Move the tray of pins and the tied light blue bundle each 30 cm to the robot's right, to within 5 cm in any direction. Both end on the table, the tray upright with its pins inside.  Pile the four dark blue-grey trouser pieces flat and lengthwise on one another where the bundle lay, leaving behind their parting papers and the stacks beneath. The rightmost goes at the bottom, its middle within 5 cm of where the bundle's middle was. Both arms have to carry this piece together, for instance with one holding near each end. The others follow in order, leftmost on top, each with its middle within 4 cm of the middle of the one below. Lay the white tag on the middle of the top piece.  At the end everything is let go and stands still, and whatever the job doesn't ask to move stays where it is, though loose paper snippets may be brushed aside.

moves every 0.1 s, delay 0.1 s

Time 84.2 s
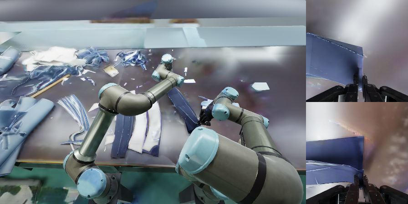C549 R580695367474596500502500400008 L536695479515594532440482578008

R514512501 L512516504500500501492
R514512501 L512516504
R512511501 L510515504501500501492
R507513500 L506516503
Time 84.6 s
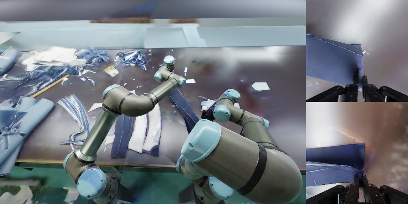C549 R584699368474596500502500400008 L540699481514593533440482578008

R504515498 L502516502
R502517497 L500519501
R503517497 L499518501
R502517497 L499520502
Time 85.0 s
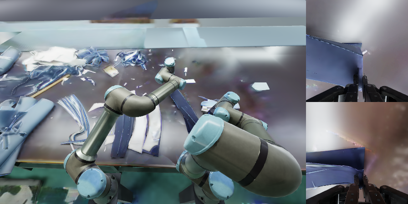C549 R585704367474596500502500400008 L541703482514593534440481578008

R502517497 L498519502
R502517497 L499519502500500501492
R502515497 L499517501
R502513497 L502517502
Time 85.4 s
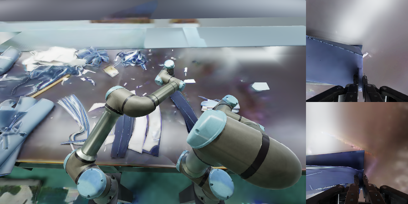C549 R586710366474596500502500400008 L541708483514593534440480578008

R502511498500501499492 L506516502500502500492
R503510499 L508515503
R503509499500502500492 L508514502
R502508499 L507513501499501501492
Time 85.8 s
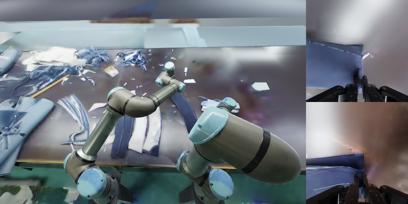C549 R586714366474597500501500400008 L542712484514593534442480579008

R502508499 L506512501
R502506499499501500492 L505511500
R502506499 L505510500500501500492
R502505499 L505510500
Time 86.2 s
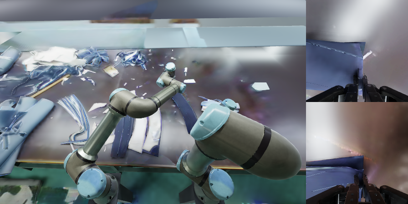C549 R587716366474596500500500400008 L544715485514593534442480579008

R502505500500501500492 L505510501
R502505499 L504510500499501501492
R501505499 L504509500
R501505500 L504508500
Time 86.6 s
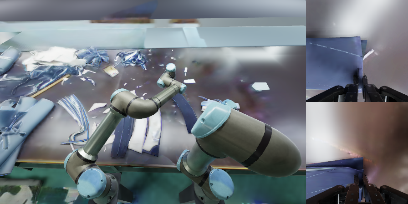C549 R587718365474596500499500400008 L545717486515593534443480580008

R501504500500501500492 L503508500500501500492
R501503500 L503508499
R501503499 L503508499
R501503499 L503507499
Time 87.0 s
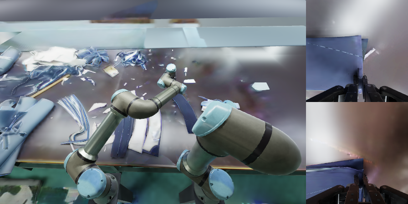C549 R587719365474596500498500400008 L546718486515593534444479580008

R501503499 L502507499
R501503500 L502507499
R501503500 L502507500499501500492
R501503500500501500492 L502507499
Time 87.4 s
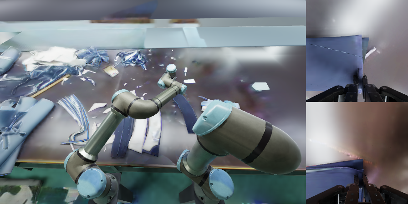C549 R587720365474596500498500400008 L547719486515593534444479580008

R501502499 L502507499
R502502499 L501507499
R501503499 L502508500
R501503500 L502507500
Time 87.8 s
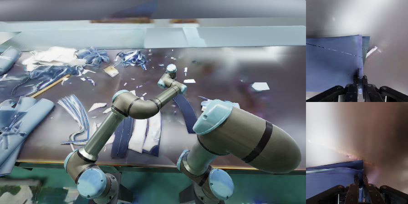C549 R588721365474596501497500400008 L548719486516593534445480581008

R501503500 L502507500
R501502500 L501507499
L501506498
L501505498
